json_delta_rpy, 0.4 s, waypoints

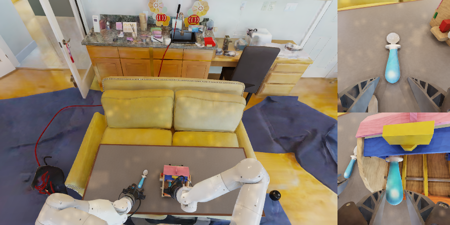R 317 23 309, 40 28 -87, 6 -96 -28, 27. L 348 238 233, 69 -17 -70, -24 -97 0, 46. Camera -59 54 1451, 67 1 -74, 5 -100 3

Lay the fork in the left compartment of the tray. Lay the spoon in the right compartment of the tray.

{"right": {"position": {"x": 16.8, "y": 8.6, "z": -18.5}, "rotation": {"roll": 0.3, "pitch": -3.1, "yaw": -4.1}, "grip": 0.00}}
